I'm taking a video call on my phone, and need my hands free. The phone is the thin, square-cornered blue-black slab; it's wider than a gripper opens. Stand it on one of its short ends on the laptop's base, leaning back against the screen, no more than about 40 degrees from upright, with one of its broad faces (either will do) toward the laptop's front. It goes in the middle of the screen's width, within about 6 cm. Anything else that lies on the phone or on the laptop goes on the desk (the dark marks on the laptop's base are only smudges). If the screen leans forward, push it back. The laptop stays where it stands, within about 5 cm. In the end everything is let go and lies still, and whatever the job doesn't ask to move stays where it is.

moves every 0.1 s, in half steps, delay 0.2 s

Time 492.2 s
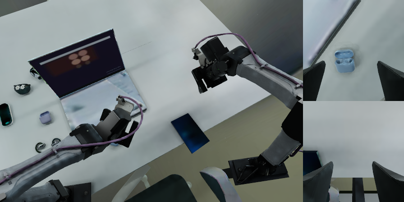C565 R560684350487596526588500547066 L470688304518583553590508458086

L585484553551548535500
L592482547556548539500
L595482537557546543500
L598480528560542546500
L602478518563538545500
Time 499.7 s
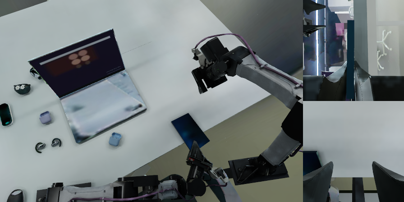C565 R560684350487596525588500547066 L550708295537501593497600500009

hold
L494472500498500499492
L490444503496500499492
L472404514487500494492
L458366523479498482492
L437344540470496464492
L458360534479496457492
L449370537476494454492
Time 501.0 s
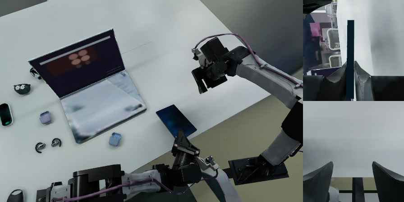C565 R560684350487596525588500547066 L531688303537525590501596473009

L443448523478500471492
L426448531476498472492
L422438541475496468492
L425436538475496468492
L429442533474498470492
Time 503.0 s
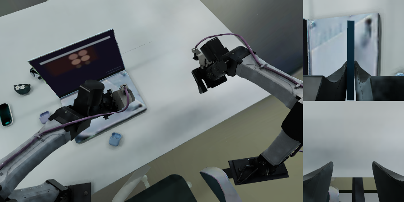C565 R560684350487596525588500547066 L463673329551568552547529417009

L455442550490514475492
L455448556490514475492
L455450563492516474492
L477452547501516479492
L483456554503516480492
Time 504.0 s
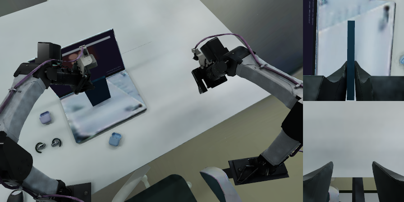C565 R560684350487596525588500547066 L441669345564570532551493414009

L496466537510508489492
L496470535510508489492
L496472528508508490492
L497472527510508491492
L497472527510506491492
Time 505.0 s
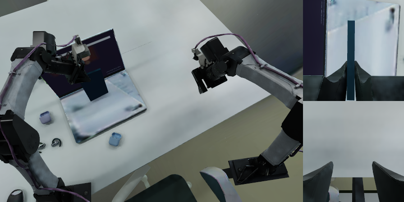C565 R560684350487596525588500547066 L436669353568568527549484415009

L507472511513506494492
L505472510511506493492
L505474510510504495492
L502482507508504496492
L502494501
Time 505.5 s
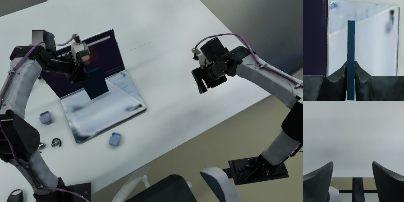C565 R560684350487596525588500547066 L437667355569567528548486413009

hold
hold
hold
hold
L497504503
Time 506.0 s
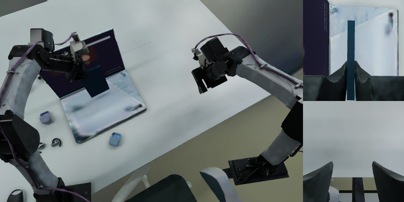C565 R560684350487596525588500547066 L437666355571565528546487412009

L495510507
L495512507
L495516509
L496520511
L496518511
L497518509
L498520506
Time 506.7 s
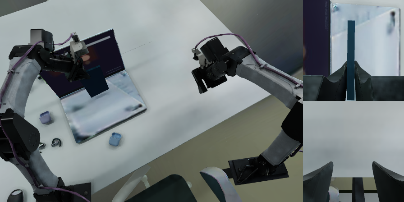C565 R560684350487596525588500547066 L436668356571565528547487412009

L501520504
L501528498
L502534494
L501538492492500499492
L501540490492500499492
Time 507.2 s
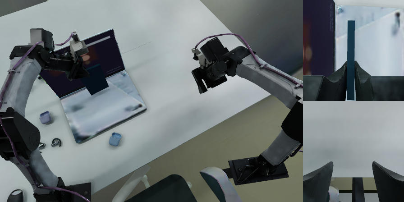C565 R560684350487596525588500547066 L436668358570564530547490412009

L501542490492500499492
L500544487492500499492
L500544487492500499492
L500542489492500499492
L502542488492500499492
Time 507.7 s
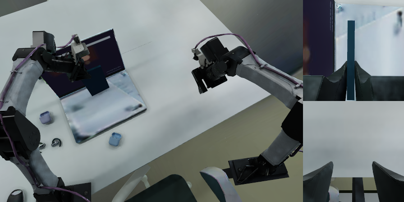C565 R560684350487596525588500547066 L436671358571564530546490412009

L500500500500500500492
hold
hold
hold
hold
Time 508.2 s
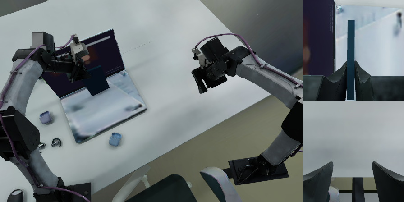C565 R560684350487596525588500547066 L436671359572563530546489412009

hold
L496502505505492504514
L492502510510484508510
L489504507513474511533
L486504493510464514524
L482502492511458517525
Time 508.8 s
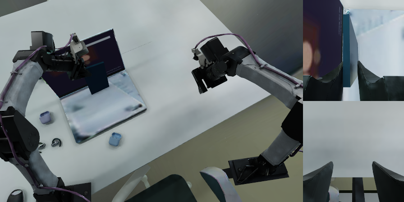C565 R560684350487596525588500547066 L435671363570561538549498413024

L482504492509454518512
L482508492507454517515
L475510491507454517509
L470508489505460515508
L466504488504464512500
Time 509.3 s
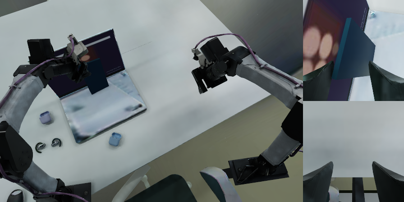C565 R560684350487596525588500547066 L431668366553558562567516427060

L462498489502470511500
L458494487502474511500
L453484471503480510500
L451472453501484509500
L447456420500486506500
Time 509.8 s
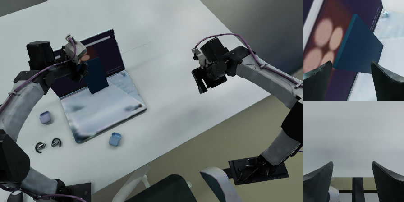C565 R560684350487596525588500547066 L427666366542557570575522438065

L453446397500490506500
L464452403501494504500
L473464419
L484496448
L492520468493500502500
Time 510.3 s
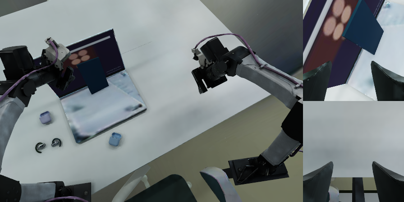C565 R560684350487596525588500547066 L418651350535556575578526443065

L496530482493498502500
L497530484493498502500
L497528484493498502500
L496526486493498502500
L496518488
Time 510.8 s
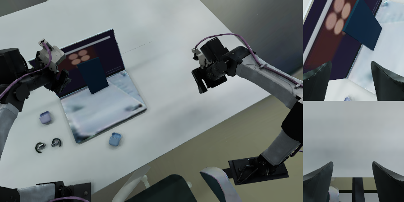C565 R560684350487596525588500547066 L418651348536556574578526443065

L496510492
L496504494
L496500499
hold
hold
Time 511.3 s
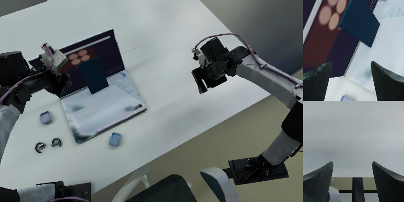C565 R560684350487596525588500547066 L418654346536558573578525442065

hold
hold
hold
hold
hold
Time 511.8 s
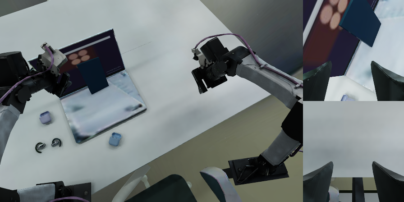C565 R560684350487596525588500547066 L417654346535559573578525443065

hold
hold
hold
hold
hold
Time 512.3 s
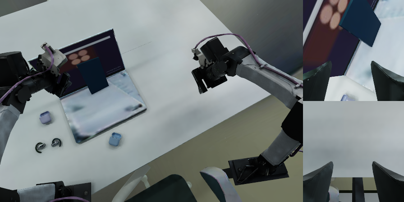C565 R560684350487596525588500547066 L417654346535559573578525443065

hold
hold
hold
hold
hold
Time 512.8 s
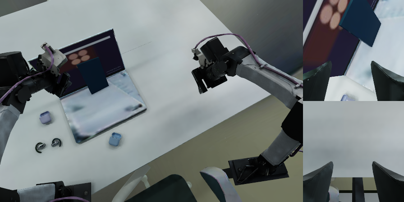C565 R560684350487596525588500547066 L417654346535559573578525443065

done
